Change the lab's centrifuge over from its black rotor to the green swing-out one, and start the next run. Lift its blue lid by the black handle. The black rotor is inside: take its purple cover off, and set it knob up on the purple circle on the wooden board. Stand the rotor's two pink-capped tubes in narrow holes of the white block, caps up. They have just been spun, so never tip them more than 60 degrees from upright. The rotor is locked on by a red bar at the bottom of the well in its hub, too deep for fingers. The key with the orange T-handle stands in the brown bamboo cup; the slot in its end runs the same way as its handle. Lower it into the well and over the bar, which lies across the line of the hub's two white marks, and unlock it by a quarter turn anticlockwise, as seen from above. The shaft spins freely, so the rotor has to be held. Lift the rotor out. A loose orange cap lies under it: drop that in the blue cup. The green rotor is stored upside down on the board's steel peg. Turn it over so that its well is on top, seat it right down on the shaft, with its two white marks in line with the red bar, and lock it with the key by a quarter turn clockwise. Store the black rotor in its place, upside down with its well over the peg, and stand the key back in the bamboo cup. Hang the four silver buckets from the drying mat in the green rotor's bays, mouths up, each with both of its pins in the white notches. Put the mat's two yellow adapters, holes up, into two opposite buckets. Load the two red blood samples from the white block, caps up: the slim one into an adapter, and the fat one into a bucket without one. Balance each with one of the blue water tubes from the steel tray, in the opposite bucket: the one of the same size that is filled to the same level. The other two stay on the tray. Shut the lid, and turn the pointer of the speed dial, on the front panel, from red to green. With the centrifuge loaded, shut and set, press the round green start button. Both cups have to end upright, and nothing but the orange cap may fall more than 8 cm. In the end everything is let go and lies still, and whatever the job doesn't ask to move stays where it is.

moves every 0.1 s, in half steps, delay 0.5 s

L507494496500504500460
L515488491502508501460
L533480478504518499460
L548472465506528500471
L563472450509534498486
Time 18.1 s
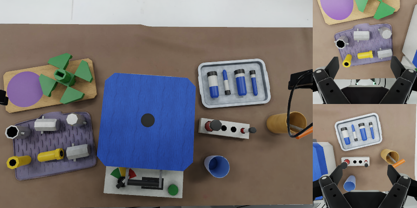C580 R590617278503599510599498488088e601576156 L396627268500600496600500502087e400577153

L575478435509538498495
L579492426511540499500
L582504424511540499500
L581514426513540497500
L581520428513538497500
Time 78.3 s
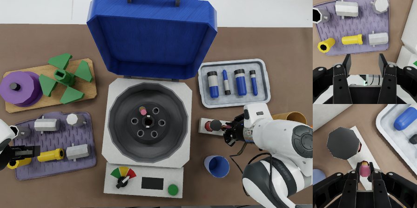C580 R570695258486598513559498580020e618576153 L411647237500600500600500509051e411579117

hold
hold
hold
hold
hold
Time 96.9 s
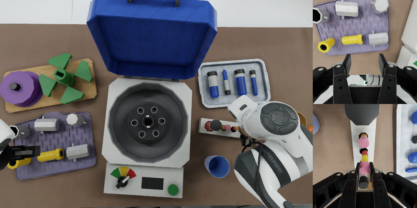C580 R582688257520598498512500599021e609576155 L411647237500600500600500509051e411579117

hold
hold
R499506502
R497512503
R497516503
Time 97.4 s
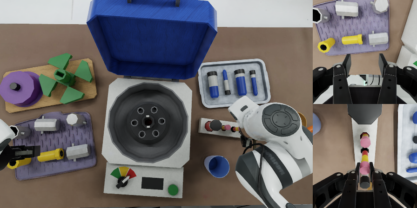C580 R582688256520598498511500599021e610576155 L411647237500600500600500509051e411579117

R497520505
R496524507
R497524510501500502490
R499526510
R501528511503502503490
R501530511
R502532509
R502534507
R502532507
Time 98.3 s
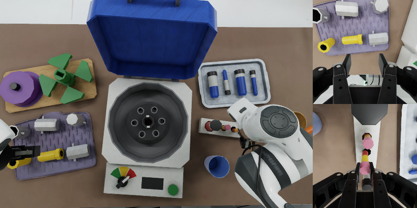C580 R582689255520598498511500599021e610576155 L411647237500600500600500509051e411579117

R502528509
R501524511
R503520511
R503518511
R503518511
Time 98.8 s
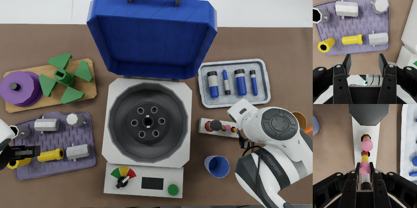C580 R582692255518598499511499599021e610576155 L411647237500600500600500509051e411579117

R503518511
R501518513
R501514513
R501508511
R502500509
R500494508
R501494504
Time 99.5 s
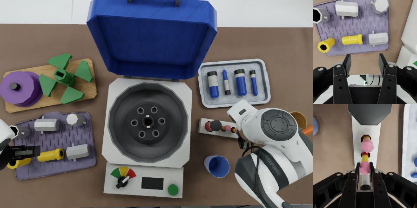C580 R582694255518598499513499599021e609576156 L411647237500600500600500509051e411579117

R501494504
R501494504
R499494504
R499494502
hold
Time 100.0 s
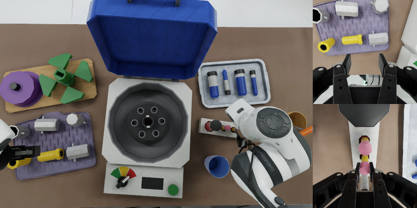C580 R582696256519598499513499599021e606576157 L411647237500600500600500509051e411579117

hold
hold
hold
R501500498500500500518
R501500498499500502518
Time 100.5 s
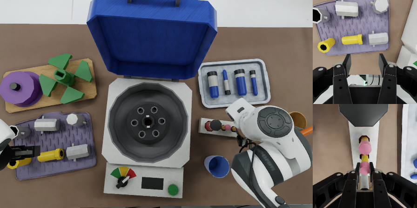C580 R582695257518598499512499599021e606576157 L411647237500600500600500509051e411579117

R499500498499500502518
R499500496499500502511
R499502496
R499502496
R499502496
R499502496
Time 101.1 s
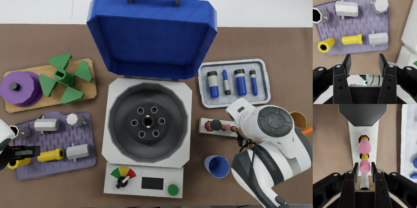C580 R582695257518598499512499599039e606576157 L411647237500600500600500509051e411579117

R499502496
R499502496
R499502496
R497492495 L506494502501504496500
R497482495 L510490503502508494500
R495462497502504501500 L521482508503518488500
R492442498504510501500 L532474513505528483500
R492424498509520504500 L546476520506538477500
R494412498513532505500 L559480526507544473500
R501412498517542507500 L570494531508546471517
R509414496519548507500 L575506536510548470517
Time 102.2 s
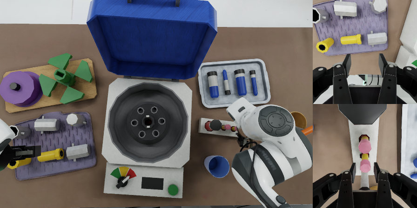C580 R583695256519598498512500599039e607576156 L412647237502600500600498508051e411579117

R518418496521552508507 L578520541510548470517
R522422495521554508507 L577534545512548470505
R526424496521554508507 L577542545512548470500
R528424495521554508500 L577546545514548471500
R533426494519556507500 L578548543516546471500
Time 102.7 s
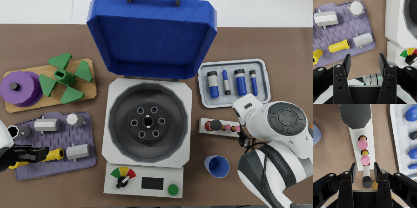C580 R580683257515599499529497596039e613576153 L422643239518598504597483484063e409579117

R537428493519556507500 L576548541518546472500
R543430493519556507500 L577548539520544472500
R545432493519556507500 L577550537522544473500
R550436492518556509500 L577550537524544473500
R552438491518556509500 L577552537524542473500
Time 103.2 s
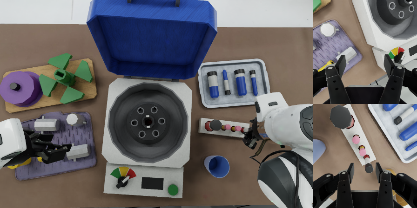C580 R584672256509600503561492579046e622576146 L438648245539592506583468454068e405577121

R555444488516556508500 L577554537526542474500
R557448486516556508500 L577556537527540476500
R558454484516556508500 L577558537529538477500
R558458482516556510500 L578558535529538477500
R561466481514556510500 L578560533531536475500
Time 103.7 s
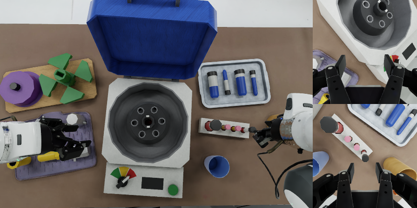C580 R590662256503600508584493554046e629578139 L451654249556582508562464430068e403576127

R561470479513556512500 L578560533533536476500
R561474479513556514500 L578562533535534476500
R559476478513556514500 L578564533535532478500
R559480480512556516500 L581564532537530479500
R556484482512556516500 L581566530537530479500
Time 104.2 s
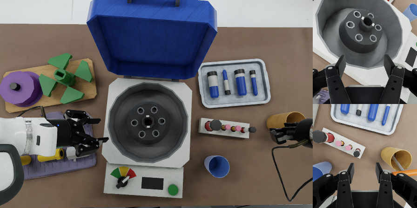C580 R599656255500599512596497527046e633579133 L463660253570571509542470414068e402576135

R554488483512556518500 L585566531536528481500
R552492485514558518500 L587566531534526482500
R549498486511558520500 L569552528523520490500
R549502486511556521500 L550540523514514495500
R549508488510556523500 L532526519507510498500
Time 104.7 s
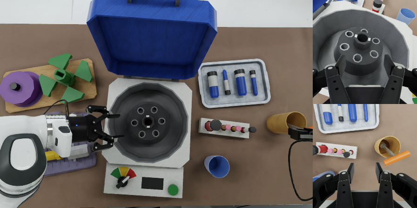C580 R612653253497599516600504495046e635582125 L476668257583555511522486403068e403576146

R550512490510556523500 L525518515504506499500
R548518492510556523500 L522516510502506499500
R543520493508556523500 L521518508502506501500
R537526493508556525500 L519518507
R535530495508556525500 L514516508
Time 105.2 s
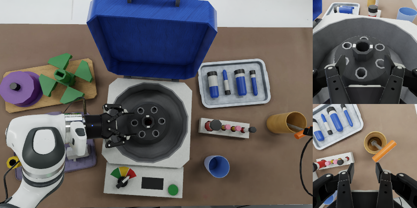C580 R624654252492597521591516461046e635583119 L484674260587547511513499401068e406578155

R527536499506554524500 L506512508
R521538499507550522500 L500504506
R514532502506542518500 L498498501
R507528504505534514500 L496494499
R505522505504530509500 L497494495
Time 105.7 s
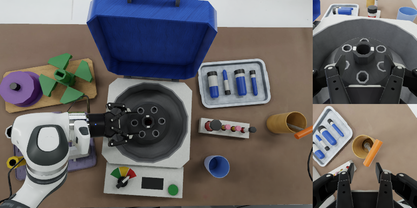C580 R632659252487596525573526437046e635584116 L487675260588547509511500401068e407579157

R505520505502526507500 L498496493
R507518506503524505500 L498496493
R509520506501522504500 L498496493
R510522509501522504500 L498496493
R512522509501522504500 L498496493
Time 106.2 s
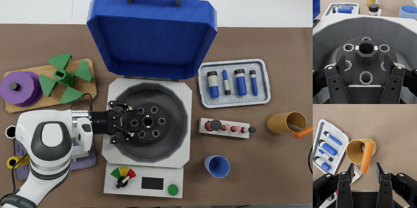C580 R634666252482594530555535424046e635584115 L487676262588547509511500401068e407579159

R512518509502518501500 L498496493
R510512509501514498500 L498496493
R509506506501512498500 L498496493
R509504506501510498500 L498496493
R509502506501510498500 L498498493
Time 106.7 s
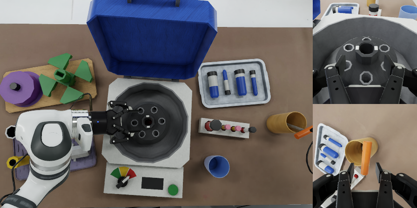C580 R634669252480593531546537419046e635584115 L487676262588547509511500401068e407579159

R509502506501510496500 L497500495
R509502506501508496500
R505502503501506496500
hold
hold
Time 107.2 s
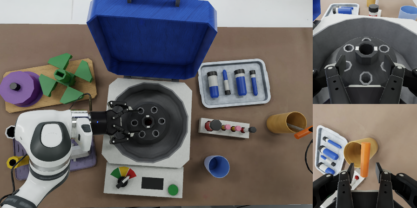C580 R635670252480593532543538418046e635584116 L487676261588547509511500401068e407579159

hold
hold
hold
hold
R499510502 L514508504
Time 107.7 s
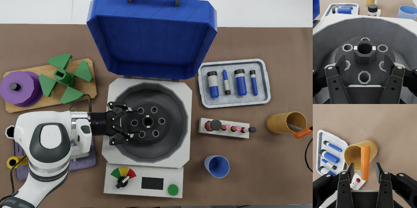C580 R635670253483593533541537417046e634583116 L487676261588547509511500401068e407579158

R496520507 L526514505
R497520505 L526514505
R496524507 L531520508
R497524510502498501500 L534524513
R497522512 L535528517
R495522511 L534530519
R493520511 L533528523
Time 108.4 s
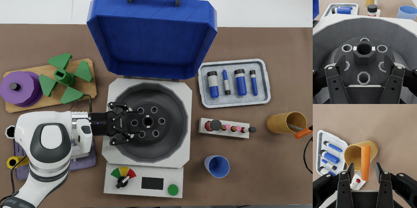C580 R635672253483593533541537417046e633583117 L488676260588547509510500400068e407579158

R493518511502496501500 L533526525
R493518513 L532526527
R493516511 L532526529
R494512509 L526522527
R496508509 L522520526
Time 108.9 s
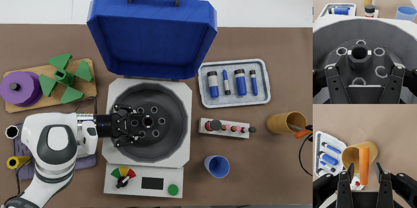C580 R635675254484593534540538417046e632582118 L491677258588547508509499400068e408579159

R496504507 L518518525
R496504507 L516516525
R497502505 L516516525
R498500506 L516516525
R501498504 L515516521
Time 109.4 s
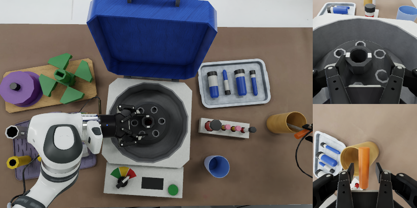C580 R634677255484593535541538417046e633582120 L494679259588547508510499400068e409580161

R503496503 L510514515
R503496503 L506508510
R504496501 L501500504
L498496499
L497494497
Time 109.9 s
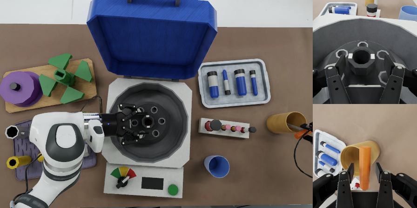C580 R633678255483592535541539418046e633582121 L495680261588547509511499401068e410581162

L497494495
L497494495
L497494495
L497494495
L497494495
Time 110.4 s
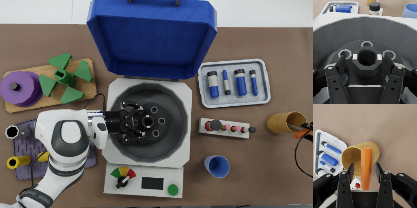C580 R634678256483592535542539418046e634582121 L496682263588547509510500401068e411582165

L497494495
L497494495
L497496495
L497498495
L496500493
L496502493
L497502495
hold
R500500500500502500460 L498500499500498500460
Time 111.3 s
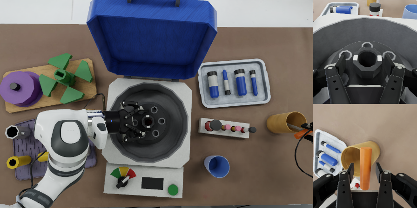C580 R634678256483592535542539418046e634582121 L496681263588547509510500401068e410581164

R500500500500500500460 L500500500500498500460
R500500500500500500460 L500500500500498500460
R500500500501500498470 L500500500500500500460
R500500500501500498480 L502500501500500500460
R500500500501500498480 L502500501500500500460
